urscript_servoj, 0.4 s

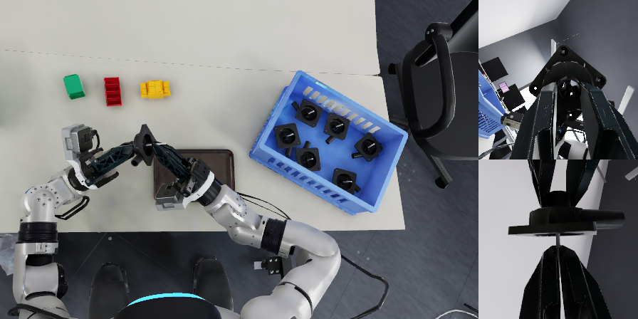R joints -49 -51 70 -20 -86 40 -11, 299 8 200, 62 71 34, -71 31 63, 2. L joints -35 27 -3 23 -89 54 -55, 305 54 186, 32 -77 55, -45 39 81, 17. Camera 141 3 860, 20 -19 -96, -6 -98 18
servoj([-0.8502, -0.8823, 1.2289, -0.3527, -1.4937, 0.7010, -0.1926]) # right
rq_move(250) # right
servoj([-0.6062, 0.4795, -0.0461, 0.3992, -1.5541, 0.9453, -0.9515]) # left
rq_move(202) # left

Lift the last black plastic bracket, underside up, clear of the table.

servoj([-0.8542, -0.8747, 1.2300, -0.3444, -1.5072, 0.7020, -0.1875]) # right
rq_move(210) # right
servoj([-0.6066, 0.4791, -0.0445, 0.3981, -1.5539, 0.9520, -0.9537]) # left
rq_move(255) # left
